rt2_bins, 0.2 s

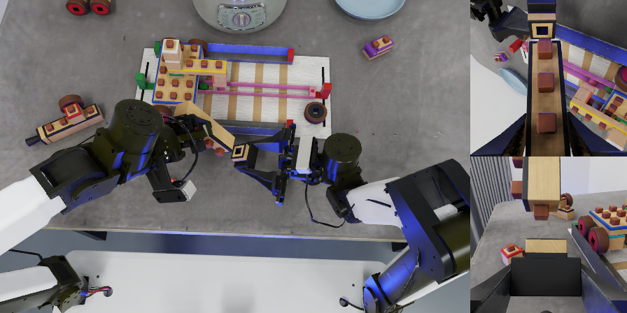R 256 -39 104, 17 98 -12, 98 -18 -7, 51. L 270 48 213, 59 -51 -63, 7 81 -59, 31. Camera -2 -28 795, 35 2 -94, 3 -100 -1

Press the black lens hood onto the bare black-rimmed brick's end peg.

0 127 131 130 129 127 131 224 129 128 128 128 127 129 255
